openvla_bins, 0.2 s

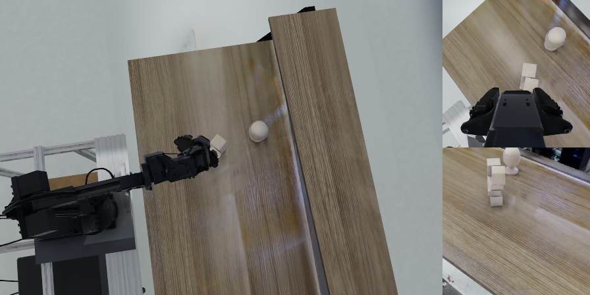R -48 2 889, 10 -20 98, 85 52 2, 50. Camera 1045, 0 -18 -98

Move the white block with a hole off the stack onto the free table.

128 144 145 130 159 150 255
